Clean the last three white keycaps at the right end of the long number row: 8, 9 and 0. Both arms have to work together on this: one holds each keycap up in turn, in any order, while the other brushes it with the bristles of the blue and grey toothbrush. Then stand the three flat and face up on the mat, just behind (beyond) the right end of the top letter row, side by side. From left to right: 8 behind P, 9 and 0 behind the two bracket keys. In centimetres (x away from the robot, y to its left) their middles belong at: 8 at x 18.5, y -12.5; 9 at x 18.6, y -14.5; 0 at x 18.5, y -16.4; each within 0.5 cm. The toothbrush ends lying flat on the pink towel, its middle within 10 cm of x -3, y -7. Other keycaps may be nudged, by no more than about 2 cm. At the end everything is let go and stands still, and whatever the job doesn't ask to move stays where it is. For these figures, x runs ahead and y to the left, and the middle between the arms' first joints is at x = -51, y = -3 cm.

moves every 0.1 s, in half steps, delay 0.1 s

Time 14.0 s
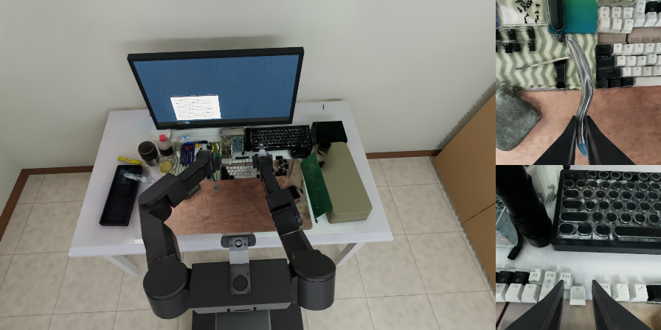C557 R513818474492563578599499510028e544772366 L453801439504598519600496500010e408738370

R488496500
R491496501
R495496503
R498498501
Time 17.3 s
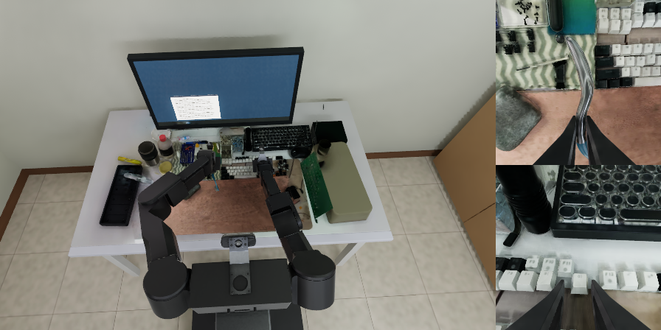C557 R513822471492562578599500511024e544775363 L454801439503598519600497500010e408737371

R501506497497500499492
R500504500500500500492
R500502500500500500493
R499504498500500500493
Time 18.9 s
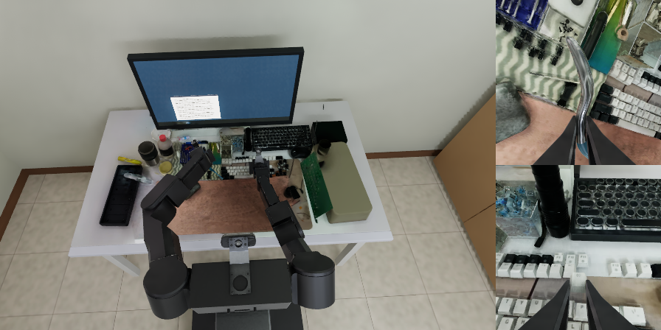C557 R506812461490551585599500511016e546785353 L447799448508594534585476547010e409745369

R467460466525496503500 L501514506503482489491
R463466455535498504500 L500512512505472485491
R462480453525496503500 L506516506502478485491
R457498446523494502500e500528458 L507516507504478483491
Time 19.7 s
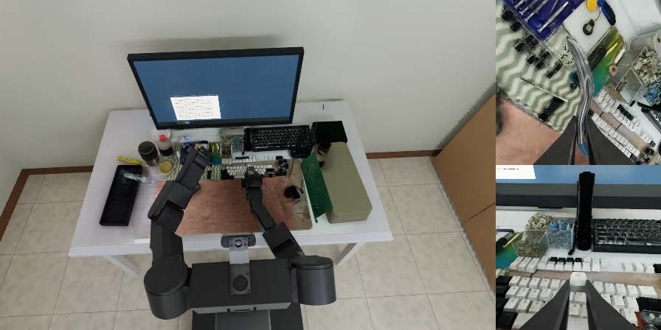C557 R498808447488515598599500513016e546796338 L444798455509586550558454567010e413756365

R477472505506496501500 L511518514509468476491
R486464516506498501500 L541522512501480483491
R491470512506500501500 L567526513496494490491e570516511
R490484504e508492516 L570524511495500496491e565506514
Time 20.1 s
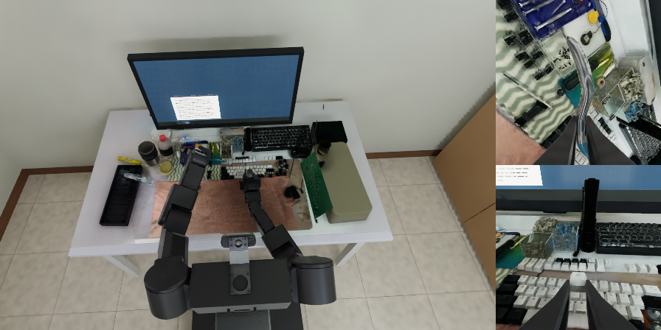C557 R496806447487513598599500513016e545796337 L448800459508582556544447572010e421762364

R491486501e510492515 L572516509496500493491
R490482504505496497500 L555512513
R501484506 L547508511
R503490505 L550508504
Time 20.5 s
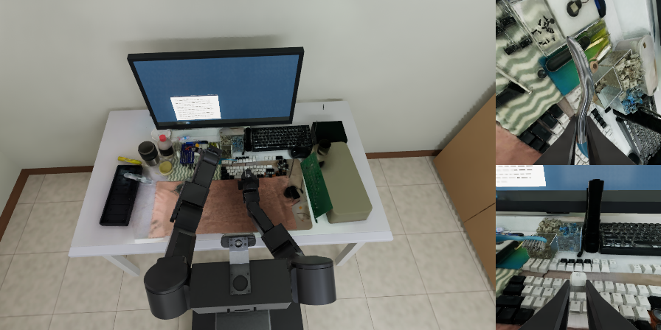C557 R494806446486513598599500514016e546796338 L461801461510583556543446572010e431762367

R504492502 L540510501
R503494501 L535508499
R500496500e514494510 L531506500
R496496500e512492511 L525504499
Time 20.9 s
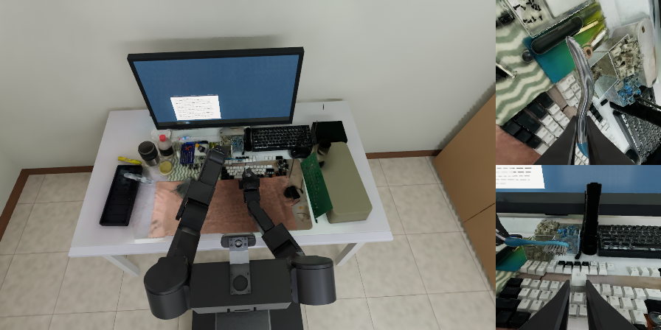C557 R495805447487513598599500513016e546795339 L466802461510583555543446573010e435761368

R493494500 L524502497
R496498498 L523502495
R498502497 L525502494
R498502497 L525502494
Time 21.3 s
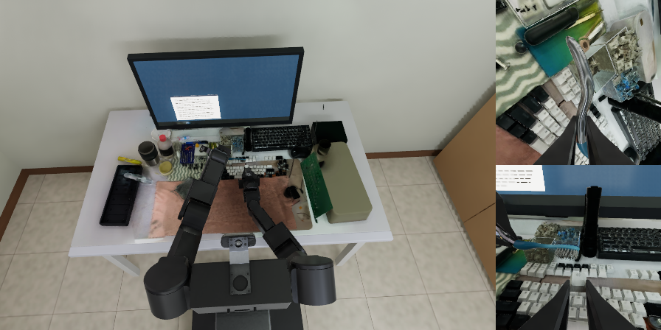C557 R495804447486512598599499514016e547794340 L468801461510583555543447573010e437761368

R496504498 L523502495
R499504498 L518504496
L512504497e501498502
L508504497e498496501
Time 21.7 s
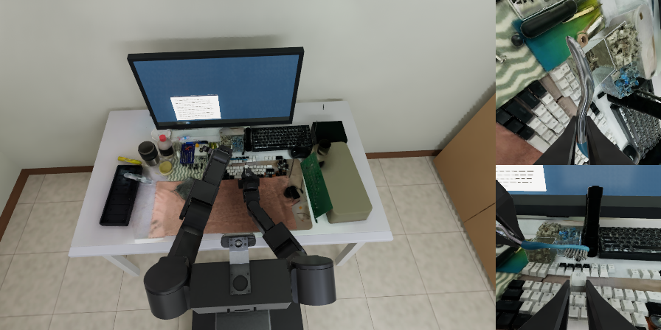C557 R494804447486512598599500514016e547794340 L471801461510583555542446573010e438761368

hold
hold
hold
hold
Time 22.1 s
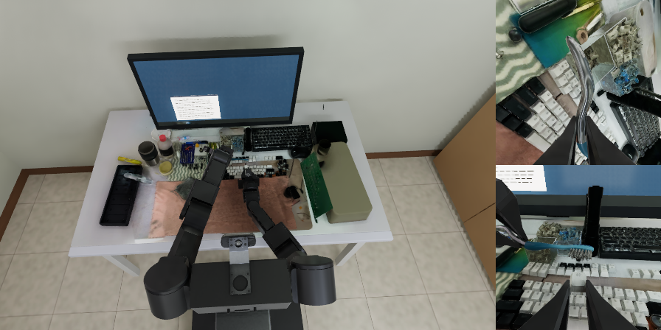C557 R494804447486512598599500514016e547794340 L471801460511583555542446573010e438761368

hold
hold
L502504499
L501504497
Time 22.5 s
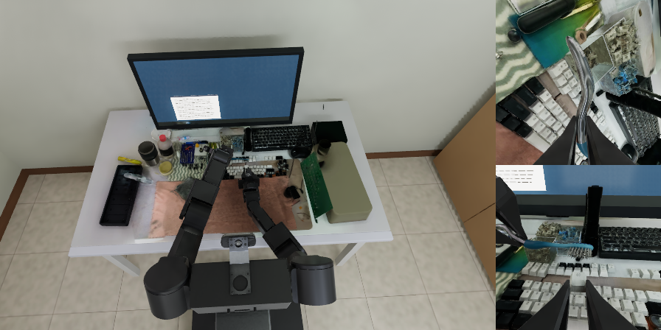C557 R494804447486512598599500514016e548794340 L471801461511583555543446573010e438761368

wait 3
L491514489
L481524477
L477528474
L478528476
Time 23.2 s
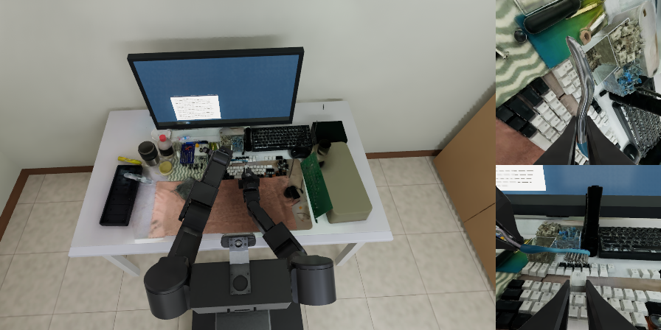C557 R494805447486512598599500514016e548795340 L469804458510583555542447573010e436763367

L498510485
R501496502 L510508486
R501496502 L520510487
R501498502 L529510486
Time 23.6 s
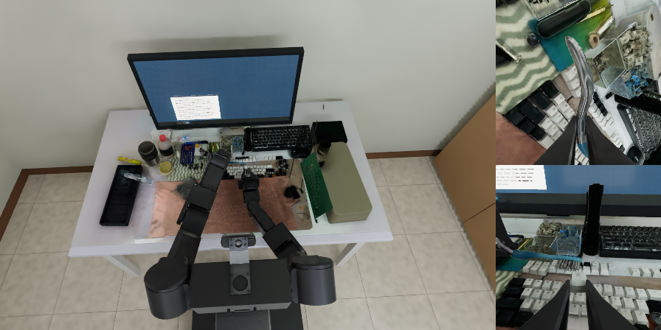C557 R494805446486513598599500514016e548795340 L468804457509582556542446573010e436765365

L535510488
R499496503 L536508489
R497494502 L521510489
R497496502 L510514486e493504497
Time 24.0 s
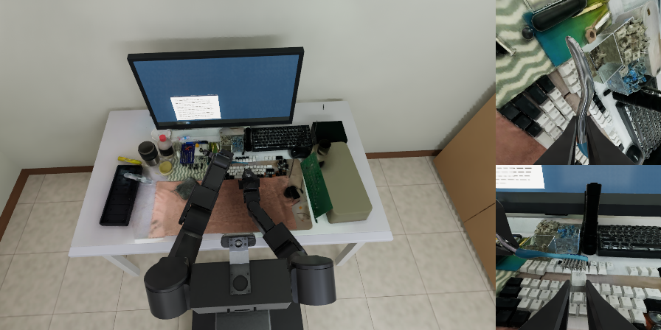C557 R495805446487513598599499513016e548795340 L471803457509582556543446572010e437765365

R497496502 L495516489e483502496
R497494502 L477516493
R499494503 L467516497
R501494502 L469514500
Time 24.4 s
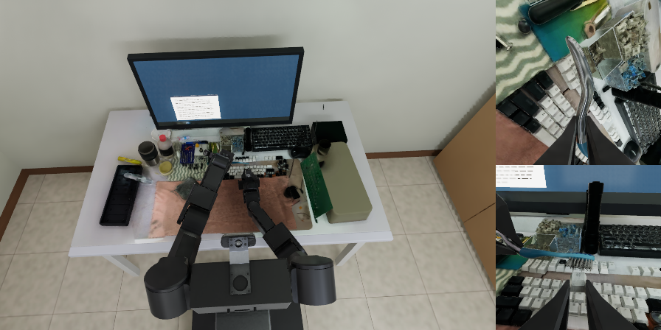C557 R494806446486513598599499514016e548795340 L470804457512582556542445572009e435765365

R499494503 L485514495
R499496503 L496514490
L510516486
L522514486
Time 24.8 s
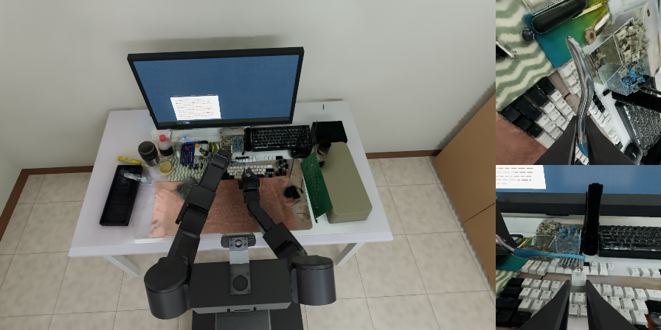C557 R494805447486513598599499514016e548794340 L469803457510582557542445572009e434765366

L529512489
L534508491
L521514489495502496491
L508518486493502497491
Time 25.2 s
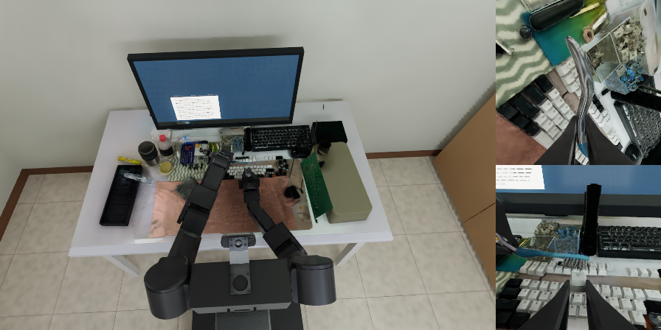C557 R495805447487512598599499514016e548794340 L472802457510582557543445572009e436765366

L488522489
L476522491
L476522491
L474520495
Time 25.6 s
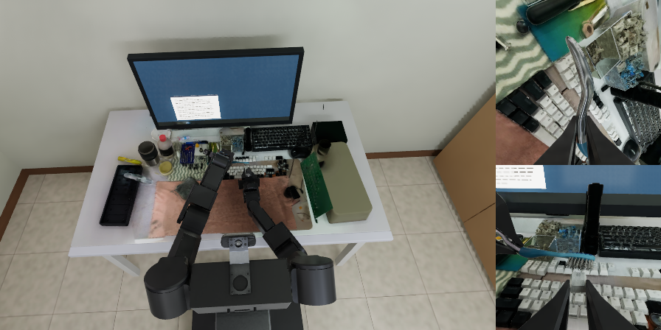C557 R494805447486513598599499514016e548794340 L471803457512582556543445572009e435765366

L476518496
L484520493
L491520489e489502497
L495520489e491502496
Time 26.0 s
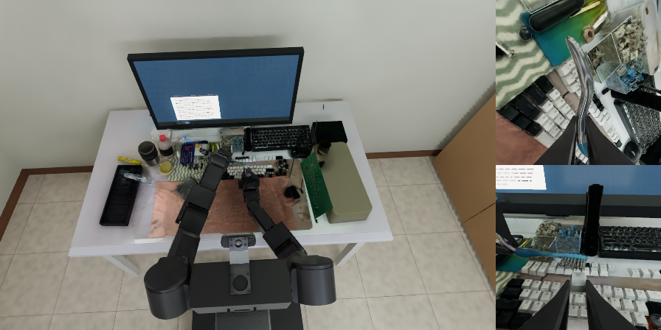C557 R495805447487512598599499513016e548794340 L471803457512582556542444572009e434764366

L498518489
L504518488
L510518486
L509518488
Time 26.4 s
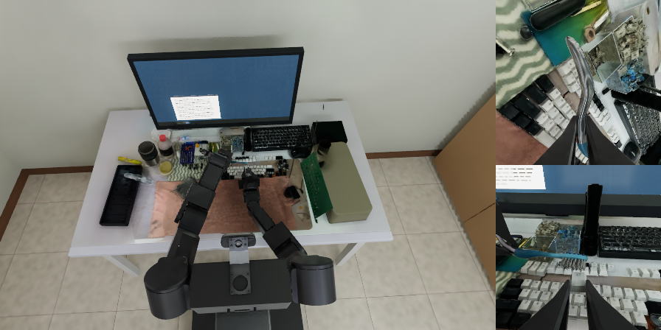C557 R494805447486513598599499514016e548794340 L470803457511582556542445572009e433764366

L509518488
L509518488
L509518488
L509518488
L509518488
L509518488
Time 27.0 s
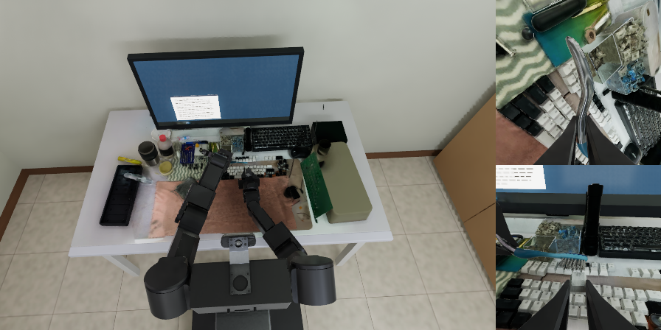C557 R494805447486513598599499514016e548794340 L470803457511582556542445572009e434764366

L508516490
L506516491
L504516491
L502514492
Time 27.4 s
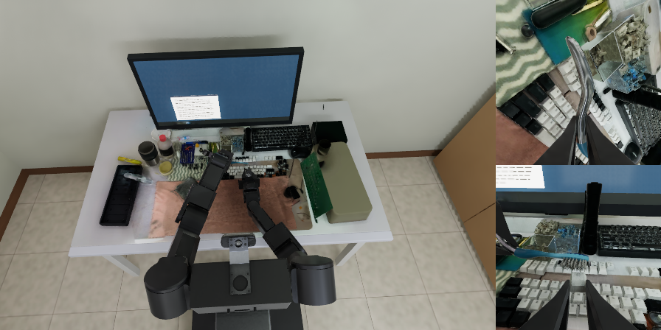C557 R495806447487513598599499514016e548795340 L471804457511582556542445572009e434764366

R498494501 L503512493
R498494501 L501510494
R498494501 L503510493
R498494501 L501510494
R498494501 L503510493
R498494501 L501510494
R498494501 L501510494
R498494501 L503510493
R498494501 L501510494
R498494501 L501510494
R498494501 L495502508
R498494501 L488494519
R503494505497500499500 L455496523
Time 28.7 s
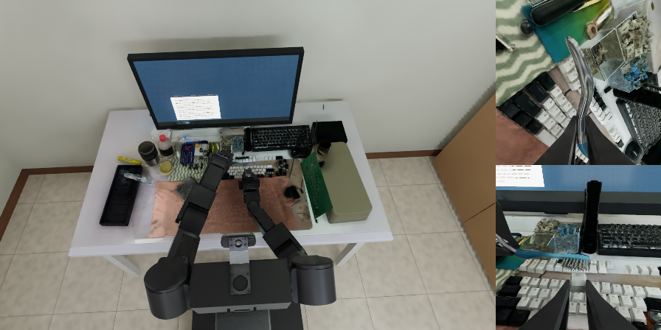C557 R495806447487513598599499514016e548794340 L471804457513583554542446573009e433763366

R507496507493502497500 L426498525
R508504505493502497500 L422502518501496506491
R521512511483506492500 L408504510500492507491
R533518519469508484500 L414498506500494504491
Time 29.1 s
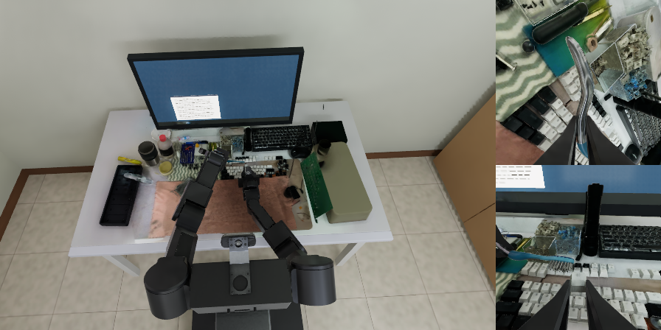C557 R495801450488521597599499512016e548791345 L462808457512585552543448574009e428762367

R539530521464508480500e521470541 L422476511507496503491
R547546518461510479500 L428460517511498503491
R554558518460510478500 L440450514513500502491
R555566520458510479500 L441448508510500501491
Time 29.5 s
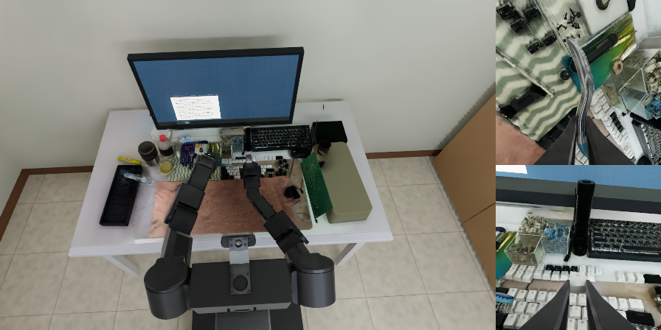C557 R500798456495541591599492509016e549784354 L451808455512585551542450575009e421763364

R562576525455512476500 L447448505510500501491
R572578533455514476500 L449446508511498503491
R576582540456514475500 L468452513511500503491
R572586533458512479500 L482458516511500503491
